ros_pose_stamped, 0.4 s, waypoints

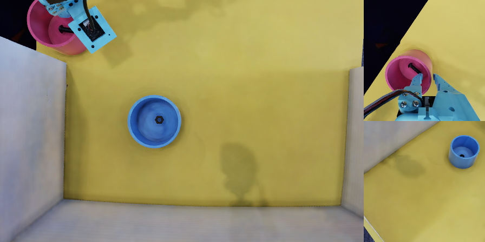R 91 -219 52, 3 -12 -99, -62 77 -11, 18. Camera 233 -41 446, 4 -1 -100, -5 100 -1
pose: {position: {x: 0.0913, y: -0.2195, z: 0.0522}, orientation: {x: 0.329, y: -0.942, z: 0.063, w: 0.007}}
gripper: {position: 0.0179}

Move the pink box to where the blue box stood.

pose: {position: {x: 0.0948, y: -0.2185, z: 0.0470}, orientation: {x: 0.332, y: -0.941, z: 0.064, w: 0.007}}
gripper: {position: 0.0000}
